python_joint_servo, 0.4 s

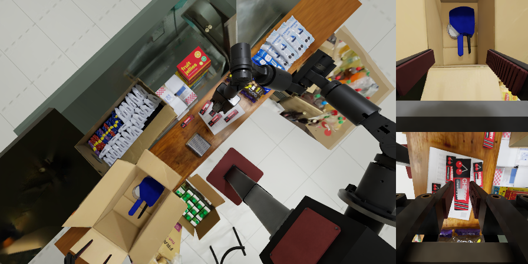R joints -41 61 85 -86 54 118 -47, 530 -230 129, 3 11 -99, 100 -5 3, 25. L joints 19 40 -84 -60 -76 124 60, 529 508 291, 1 -35 -94, -100 -4 0, 82. Camera 502 -50 980, 3 -4 -100, -77 -63 0
right.servo_j([-0.722, 1.062, 1.485, -1.498, 0.935, 2.062, -0.828])
right.gripper.move(0.025)
left.servo_j([0.334, 0.697, -1.462, -1.047, -1.323, 2.161, 1.050])
left.gripper.move(0.082)

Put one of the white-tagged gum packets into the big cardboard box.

right.servo_j([-0.595, 1.223, 1.511, -1.505, 0.887, 2.046, -0.606])
right.gripper.move(0.015)
left.gripper.move(0.086)
